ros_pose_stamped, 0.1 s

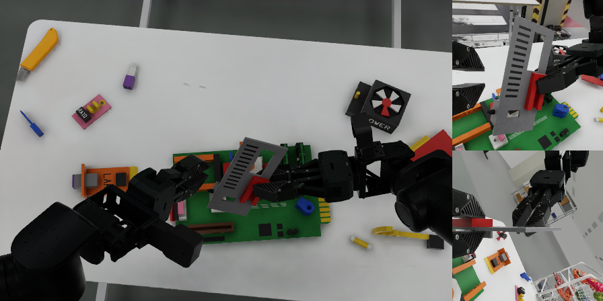R 385 1 170, -21 97 -11, 87 13 -47, 15. L 391 113 206, 59 -48 -65, -66 18 -73, 16. Camera 128 38 1158, 31 3 -95, 10 -99 0
right_pose: {position: {x: 0.3848, y: 0.0014, z: 0.1705}, orientation: {x: -0.597, y: -0.447, z: -0.279, w: 0.604}}
right_gripper: {position: 0.0148}
left_pose: {position: {x: 0.3910, y: 0.1130, z: 0.2063}, orientation: {x: -0.501, y: 0.756, z: -0.401, w: 0.125}}
left_gripper: {position: 0.0163}

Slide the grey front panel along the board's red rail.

right_pose: {position: {x: 0.3813, y: 0.0008, z: 0.1672}, orientation: {x: -0.629, y: -0.380, z: -0.268, w: 0.623}}
right_gripper: {position: 0.0000}
left_pose: {position: {x: 0.3948, y: 0.1107, z: 0.2130}, orientation: {x: -0.555, y: 0.733, z: -0.385, w: 0.078}}
left_gripper: {position: 0.0159}
